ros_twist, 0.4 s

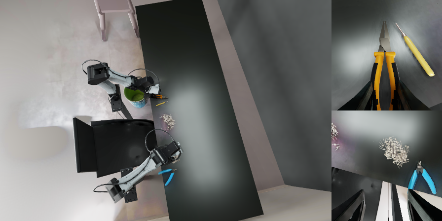R 286 -183 182, 21 8 -97, 26 -97 -2, 54. L 293 260 29, 56 -23 -80, -35 -94 3, 32. Camera 249 -253 1360, 7 28 -96, 98 -21 1

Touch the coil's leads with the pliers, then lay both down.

right_twist: {linear: {x: 0.009, y: 0.097, z: -0.081}, angular: {x: -0.04, y: 0.15, z: 0.14}}
right_gripper: {position: 0.045}
left_twist: {linear: {x: -0.003, y: -0.060, z: 0.019}, angular: {x: -0.02, y: -0.04, z: -0.43}}
left_gripper: {position: 0.000}
